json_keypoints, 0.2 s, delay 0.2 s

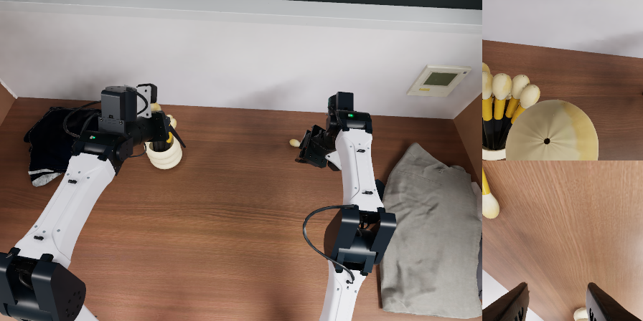R 510 -215 133, 21 35 -91, -95 27 -12, 39. L 514 157 257, 72 -26 -64, -7 -95 31, 13. Camera 65 -45 903, 47 0 -88, 5 -100 2
{"right": {"points": [484.9, -256.6, 242.4, 538.4, -223.2, 136.2, 482.4, -207.2, 129.3]}, "left": {"points": [427.8, 189.0, 334.3, 513.2, 141.9, 262.4, 515.5, 173.0, 252.3]}}

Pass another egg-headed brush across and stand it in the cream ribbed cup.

{"right": {"points": [505.5, -306.7, 217.9, 566.4, -290.4, 111.6, 513.4, -266.0, 101.5]}, "left": {"points": [458.1, 197.9, 350.0, 537.2, 167.5, 263.8, 541.4, 196.3, 262.4]}}
